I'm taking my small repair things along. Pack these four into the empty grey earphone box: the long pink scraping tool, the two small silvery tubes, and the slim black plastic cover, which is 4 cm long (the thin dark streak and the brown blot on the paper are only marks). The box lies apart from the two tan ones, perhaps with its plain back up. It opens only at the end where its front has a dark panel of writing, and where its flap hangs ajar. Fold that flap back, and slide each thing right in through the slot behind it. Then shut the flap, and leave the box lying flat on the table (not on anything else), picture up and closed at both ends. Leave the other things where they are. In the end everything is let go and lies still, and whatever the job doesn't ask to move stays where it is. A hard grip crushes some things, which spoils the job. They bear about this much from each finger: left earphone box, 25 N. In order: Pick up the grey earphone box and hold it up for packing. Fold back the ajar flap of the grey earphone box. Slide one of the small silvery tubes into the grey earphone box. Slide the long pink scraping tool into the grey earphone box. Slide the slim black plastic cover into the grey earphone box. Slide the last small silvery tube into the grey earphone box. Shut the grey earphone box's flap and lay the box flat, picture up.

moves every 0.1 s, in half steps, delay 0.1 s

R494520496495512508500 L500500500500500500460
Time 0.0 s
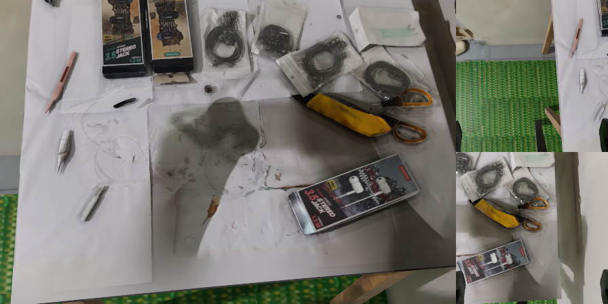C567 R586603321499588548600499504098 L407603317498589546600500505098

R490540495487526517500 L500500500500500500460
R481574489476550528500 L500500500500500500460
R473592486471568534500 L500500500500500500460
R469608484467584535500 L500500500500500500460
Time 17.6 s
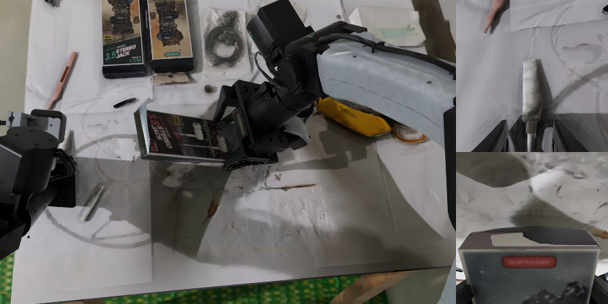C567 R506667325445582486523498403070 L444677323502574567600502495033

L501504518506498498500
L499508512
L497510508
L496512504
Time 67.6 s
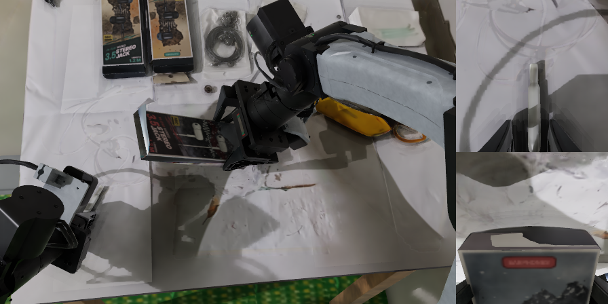C567 R506667325445582486523499403070 L455678303526577559591501458026

L498506494496500500495
L498506494496500500495
L498506494496500500495
L498506494496500500495
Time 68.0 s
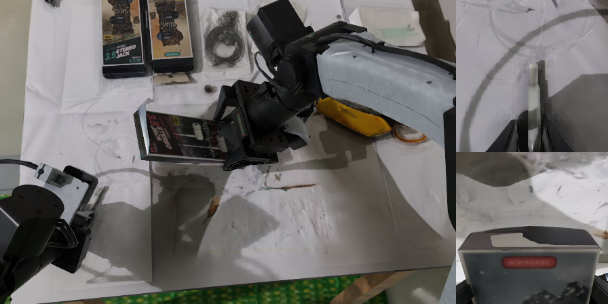C567 R506667325445582486523499403070 L455678303526577559591501458019

L498506494496500502495
L500504494498500500495
L500504494498500500495
L498506494498500500495
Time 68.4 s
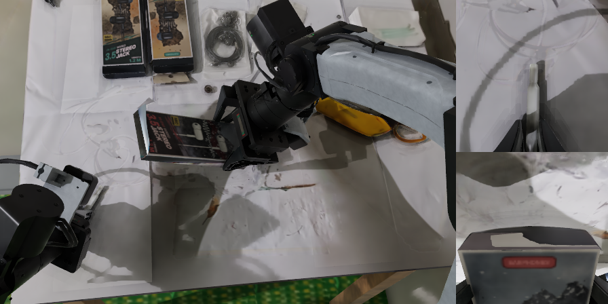C567 R506667325445582486523499403070 L455678303526577558591501458012

L498506494498500500495
L498506494498500500495
L498506494498500502495
L498506494498500502495
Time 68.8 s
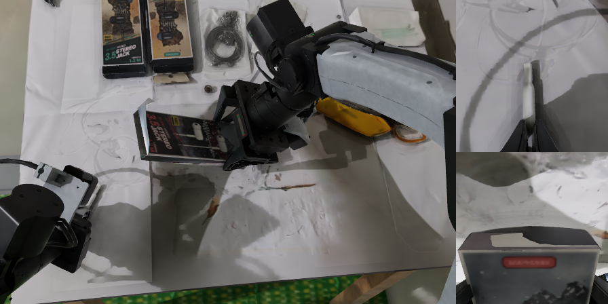C567 R506667325445582486523499403070 L455678303526577558591500458007

L496506494498500502495
L498504496498500500508
L498504496
L498480496496502504500
L498454496496506506500
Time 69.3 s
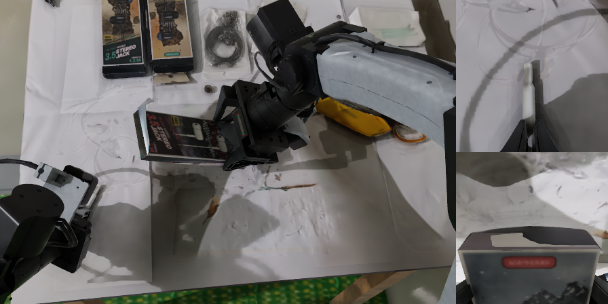C567 R506667325445582486523499403070 L455678302526577558591500458007

L500414506490522523500
L506376526489538537500
L514360545486552545500
L507374544482560550500
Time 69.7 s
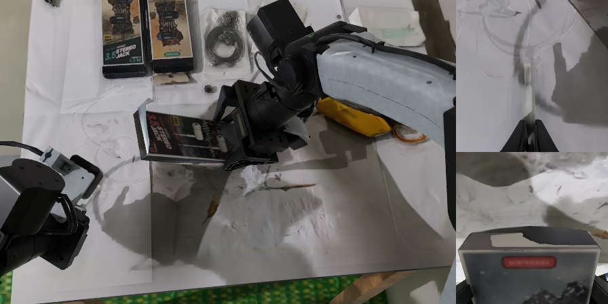C567 R506667325445582486523499403070 L457664304523586546583507445008

L498400530474568552500
L496406526470572549500
L503398532471578538500
L505394534470582530500
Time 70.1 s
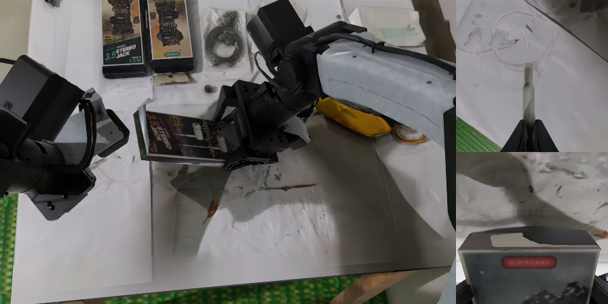C567 R506667325445582486523499403070 L458651309513596525563512423008

L518410531476578522500
L530424528477572516500
L538454519487552511500
L543472517494534504500
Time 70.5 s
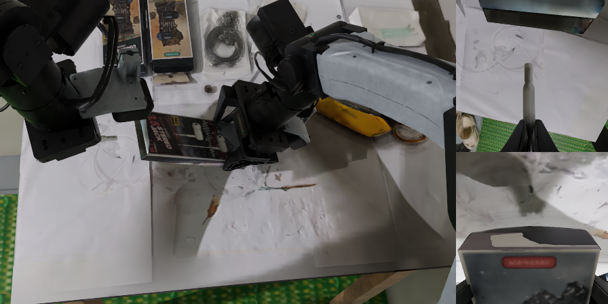C567 R506667325445582486523499403070 L463639315507600505532503405008

L531484508502520502500
L519482515508510497500
L512480523512504495500
L510478529516504495500
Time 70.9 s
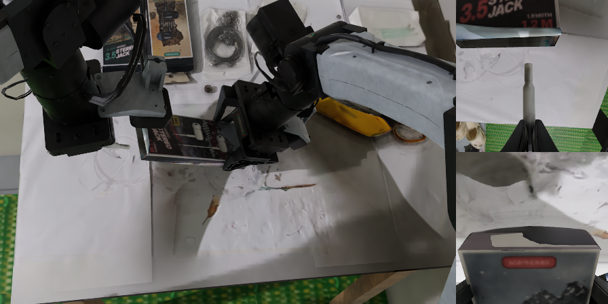C567 R506667325445582486523499403070 L466639313503600497521496402008

L513478531516504495500
L513480531515502493500
L510484529516502495500
L506492522512502497500
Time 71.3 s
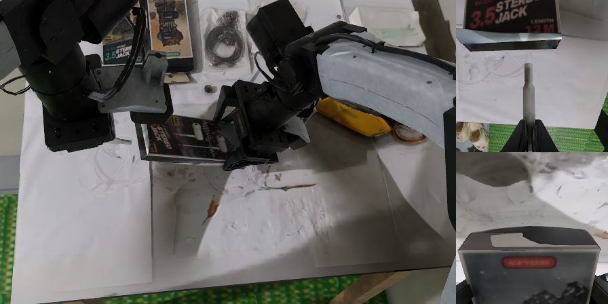C567 R506667325445582486523499403070 L467637315505600500520499402008

L503494514508500499500
L501494510
L500496506
L498498502
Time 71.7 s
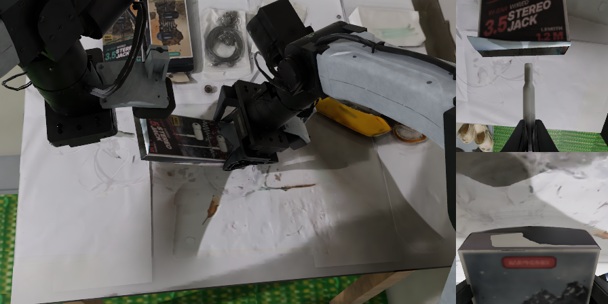C567 R506667325445582486523499403070 L467637316506600502520501402008

hold
hold
hold
hold
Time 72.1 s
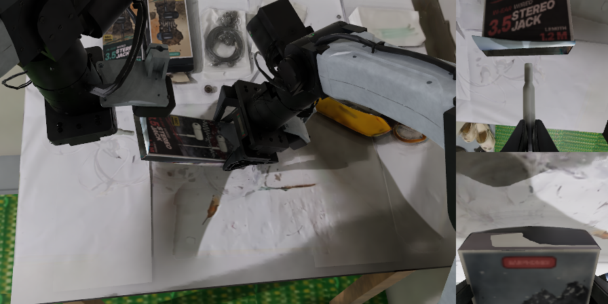C567 R506667325445582486523499403070 L467637317506600503520502402008

L502502498
L504504498
L506506500
L508508499
L510508499
L508510499
L506510500
L504510500
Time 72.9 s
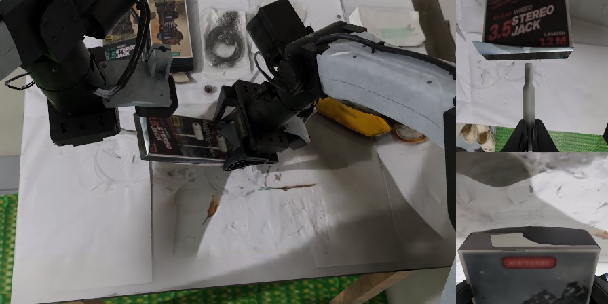C567 R506667325445582486523499403070 L468637317506600504520503402008

L504510500
L504510500
L504510500
L502510500
L500506500
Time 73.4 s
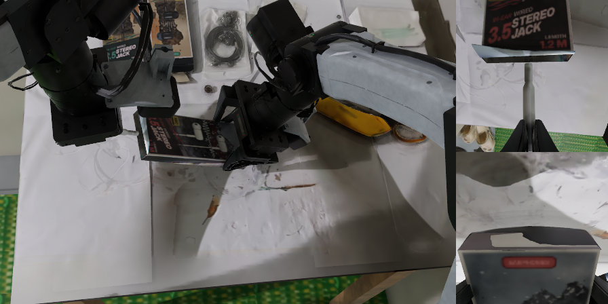C567 R506667325445582486523499403070 L469637317506600503520502402008

hold
hold
L498502496
L498502498
L498502498
L498502498
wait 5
L502504500
L506504500
L508506501
L510508501
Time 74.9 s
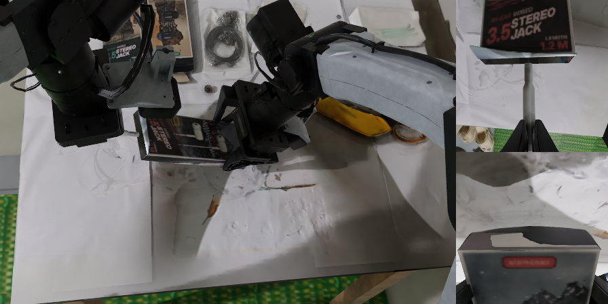C567 R506667325445582486523499403070 L469638317505600503520502402007

L512508503
L512508503
L516510505
L521512506
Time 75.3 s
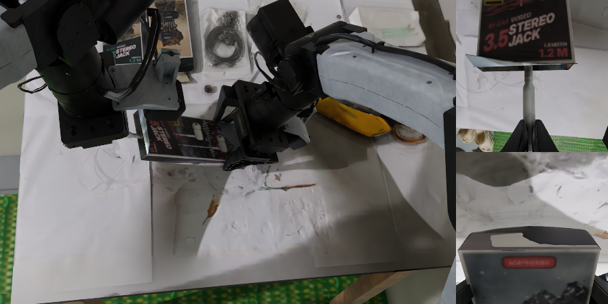C567 R506667325445582486523499403070 L470639317505600502520501402007

L529518508
L533520509
L533518511
L529512512
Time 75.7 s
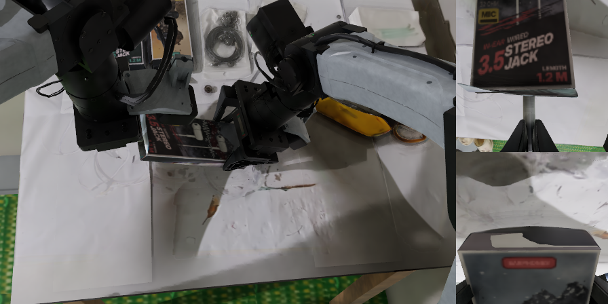C567 R506667325445582486523499403070 L474643317505600501520500402007

L519504511506498498500
L513496509506498498500
L509494509506498498500
L507492508
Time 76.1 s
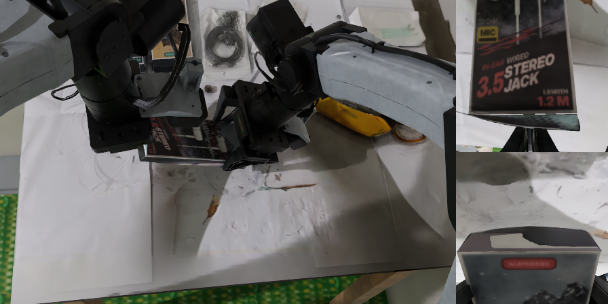C567 R506667325445583486523499403070 L476645318505600502520501402007

L506492506
L504494506
L504494504
L504494504
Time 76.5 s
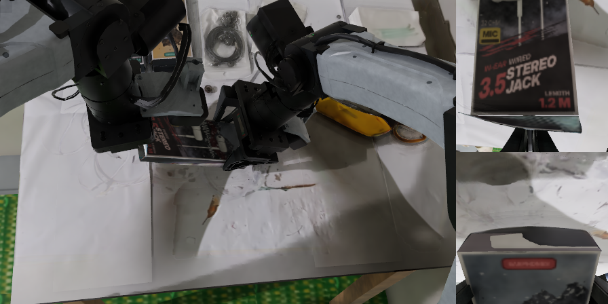C567 R506667325445583486523499403070 L476645318505600503521502402007

L504494504
L502494502
L502494502
L502494502
L502494502
L500494502
hold
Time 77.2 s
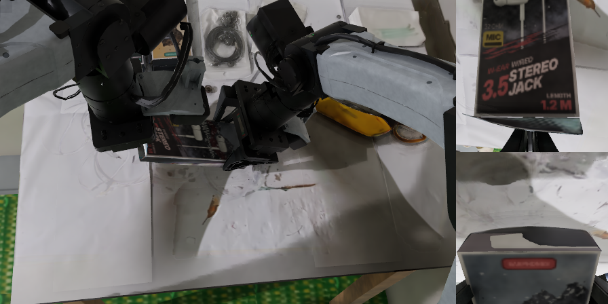C567 R506667325445582486523499403070 L477644319505600503521502402007

hold
hold
L500498500500500500514
L500498500500500500511
L500498500500500500506
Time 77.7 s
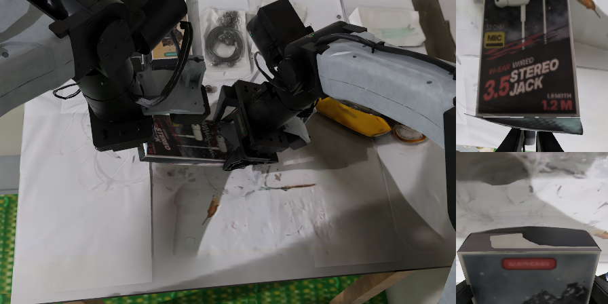C567 R506667325445582486523498403070 L477644319505600504521503402015

hold
hold
hold
hold
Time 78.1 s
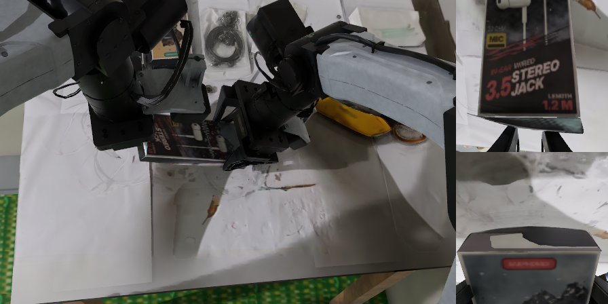C567 R506667325445582486523498403070 L477644319506600504521503402019

hold
hold
hold
L488484495500500502495
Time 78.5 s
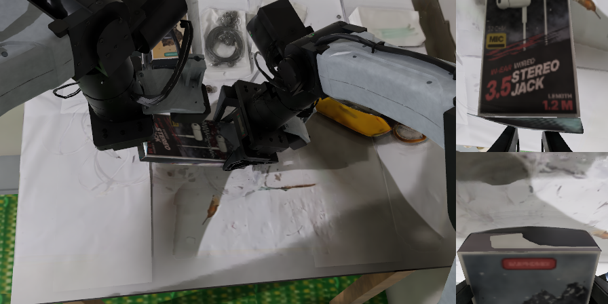C567 R506667325445582486523498403070 L477644319506600504521503402019

L477468492498500504495
L497452490498506506495
L521444486498514506495
L541466487497514508495
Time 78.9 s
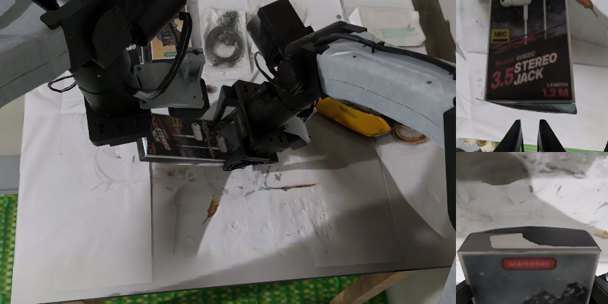C567 R506667325445582486523498403070 L478636319506600507520505402011

L551504484491514515495
L541542485485500517495
L531556491487486517495
L512550495491484511500
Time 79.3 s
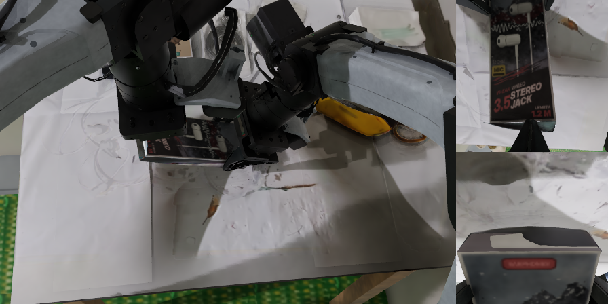C567 R506667325445582486523498403070 L487637317503600504514503401000

L502542498496488506500
L494538496498492504500
L488542495496496504508
L483530493
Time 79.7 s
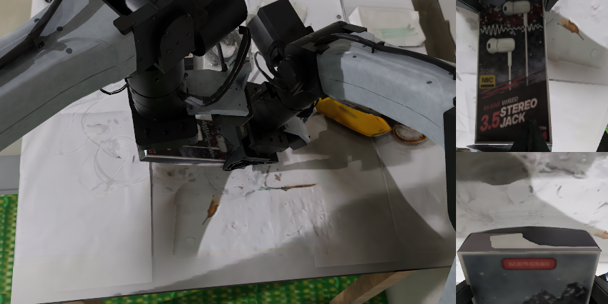C567 R506667325445582486523498403070 L487642317500600502519502402000

L480516496
L475500494
L472488496
L468484501
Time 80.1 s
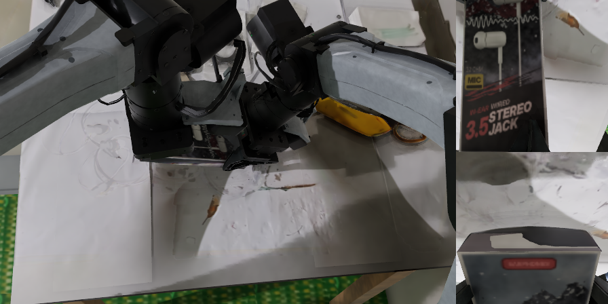C567 R506667325445582486523498403070 L486644316499600501519501402000

L466488499
L462496499
L458502497
L458508501
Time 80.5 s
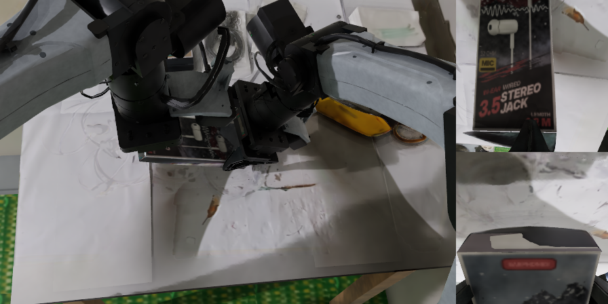C567 R506667325445582486523498403070 L483641317501600503520503402000

L458510505
L465514509
L469516511
L473518512
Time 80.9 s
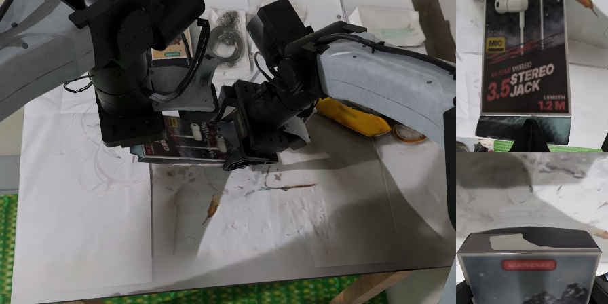C567 R506667325445582486523498403070 L478642319500600502521502402000

L475520514
L483524513
L491528515
L495524508
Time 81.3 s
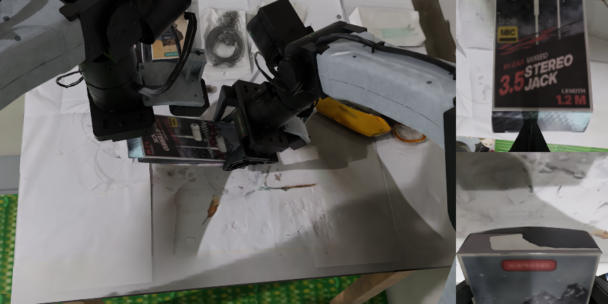C567 R506667325445582486523498403070 L475644321500600502521502402000

L494524504
L475508494496502504500
L459490485494502504500
L446474478494500504500
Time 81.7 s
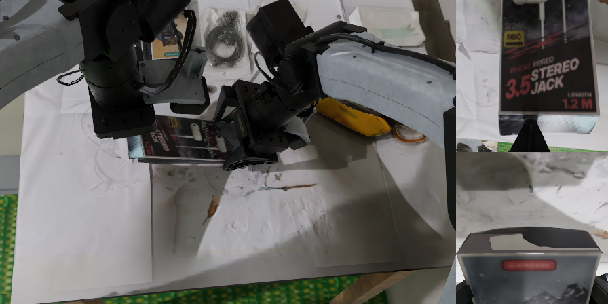C567 R506667325445582486523498403070 L475644322501600504520503402000

L440458473
L454468474
L468486478494504504500
L481504483494504504500
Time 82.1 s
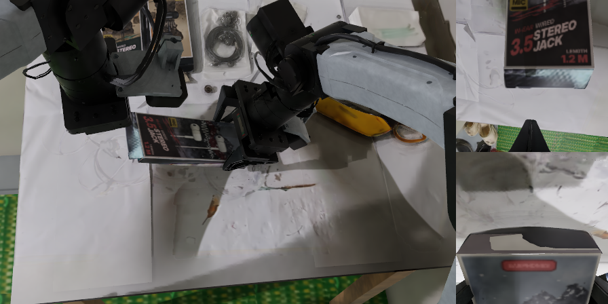C567 R506667325445582486523498403070 L469638321501600505521504402000

L485508489494504504500
L487508491494502504500
L487508491494502504500
L489508491494502504500
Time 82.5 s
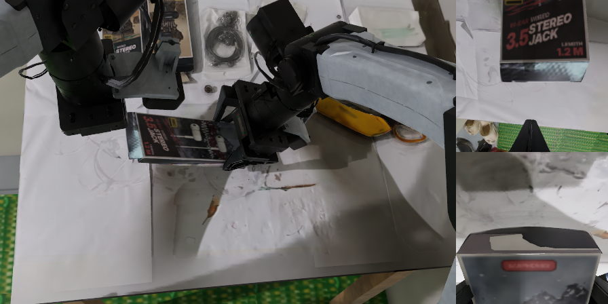C567 R506667325445582486523498403070 L468638320500600503520503402000

L492506495
L496504496
hold
hold
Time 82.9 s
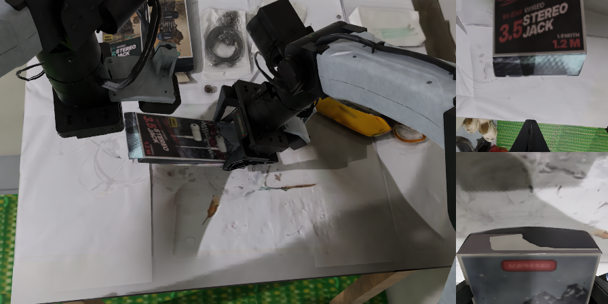C567 R506667325445582486523498403070 L467638319499600502519502402000

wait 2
L500508500501492482500
L500514498501486464500
L502520500505478435500
L517512507513474411500
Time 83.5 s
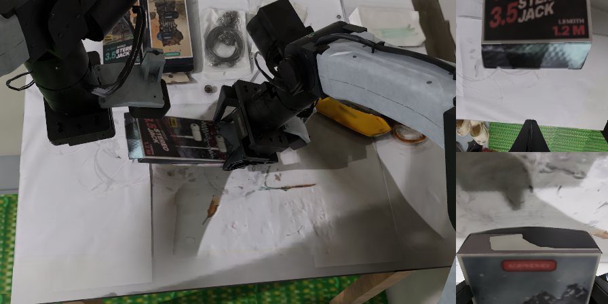C567 R506667325445582486523498403070 L464642317504600499525498403000

L531508514522478394500
L544504523531484387500
L553500532543494382500
L553492536551502382500
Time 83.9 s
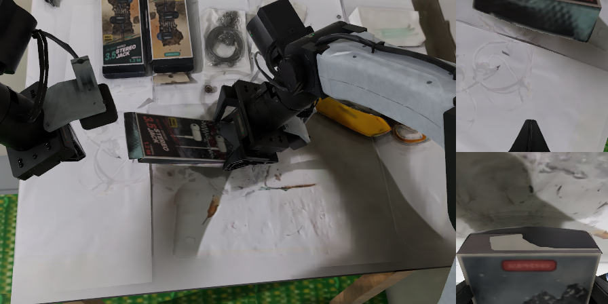C567 R506667325445582486523498403070 L460652313549587508541486410000

L549482538561516385500
L543470539571528388500
L537458537575534404500
L530454530574534420500
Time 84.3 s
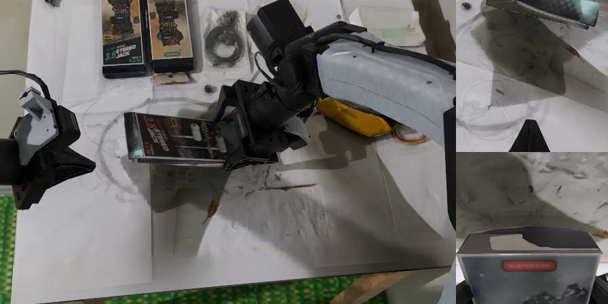C567 R506667325445582486523498403070 L462659313580556521536482408000

L526444524562528445500
L519440517549522464500
L515442515534516477500
L511460507521512484500
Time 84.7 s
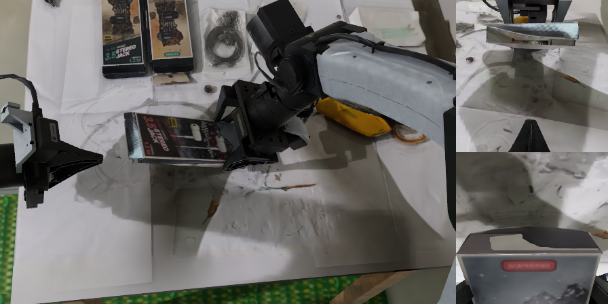C567 R506667325445582486523498403070 L464657316593530522525496403000

L506472504513510489500
L506478502509508491500
L504484502506506494500
L502488504504504496500
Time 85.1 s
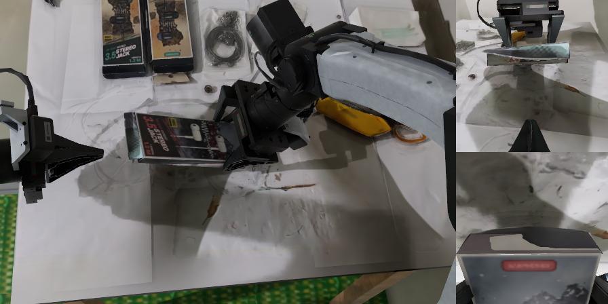C567 R506667325445582486523498403070 L465653316595524520521502402000

L500494506
L500496506
hold
hold
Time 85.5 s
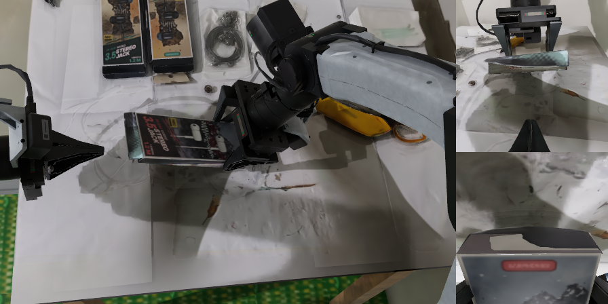C567 R506667325445582486523498403070 L466652317595522519519502402000

hold
L509486509491492519500
L517470515485486535500
L524456520481486560500
L521462516474488576500
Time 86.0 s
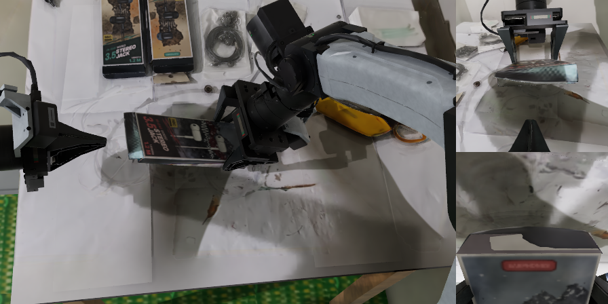C567 R506667325445582486523498403070 L468647320593529521521503402000

L515502507469490571500
L503538492469494561500
L494568478471496544500
L495566482478496532500
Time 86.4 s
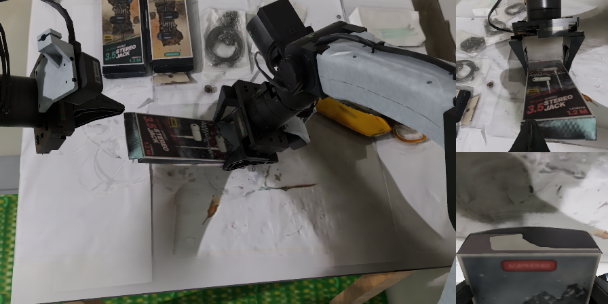C567 R506667325445582486523498403070 L473640324581556519522502402000

L499548488490498521500
L504534496497498512500
L508532499499498510500
L510532501499498508500
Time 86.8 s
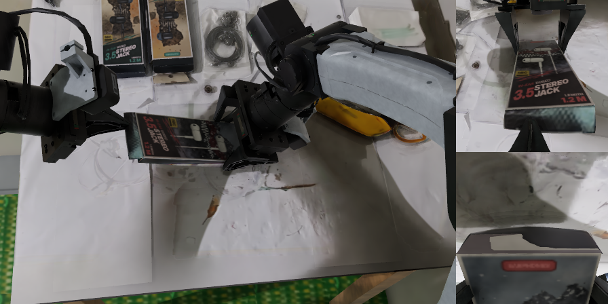C567 R506667325445582486523498403070 L474644323578561517521500402000

L506530500499498508500
L504526498498498506500
R494498498 L502522494
R494498498 L502520494
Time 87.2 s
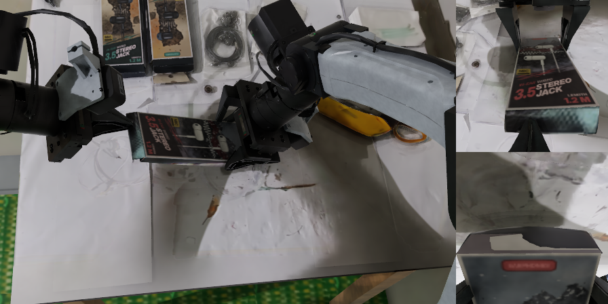C567 R507668325446583486522498403070 L475646323577562517522499402000

R494500498 L500520494
L500520494
L500516494
L498512496
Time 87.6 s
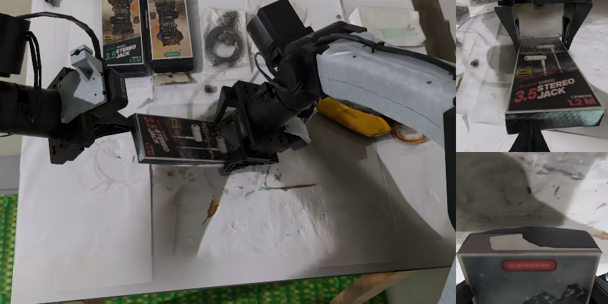C567 R506668324446583485523498403070 L475647323576562517522500402000

L498508498
L498508496
L498506498
L498506496
